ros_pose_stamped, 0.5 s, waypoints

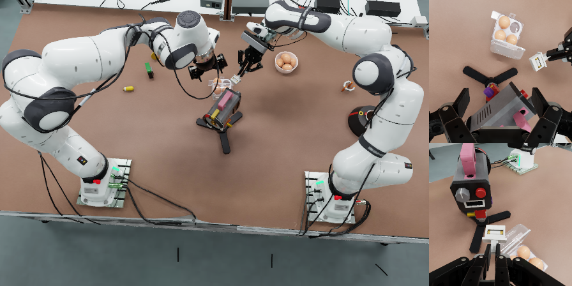R 451 -76 211, -55 46 -69, 63 78 2, 11. L 366 54 305, 13 -18 -98, 34 -92 21, 88. Camera -302 10 1276, 36 1 -93, 6 -100 1
right_pose: {position: {x: 0.4511, y: -0.0763, z: 0.2109}, orientation: {x: -0.301, y: -0.869, z: -0.140, w: 0.367}}
right_gripper: {position: 0.0112}
left_pose: {position: {x: 0.3656, y: 0.0544, z: 0.3046}, orientation: {x: 0.978, y: 0.177, z: 0.047, w: 0.101}}
left_gripper: {position: 0.0882}

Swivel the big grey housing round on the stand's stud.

right_pose: {position: {x: 0.3985, y: -0.0845, z: 0.2135}, orientation: {x: -0.241, y: -0.895, z: -0.099, w: 0.363}}
right_gripper: {position: 0.0002}
left_pose: {position: {x: 0.2860, y: 0.0385, z: 0.3226}, orientation: {x: 0.992, y: 0.016, z: 0.085, w: 0.087}}
left_gripper: {position: 0.0884}
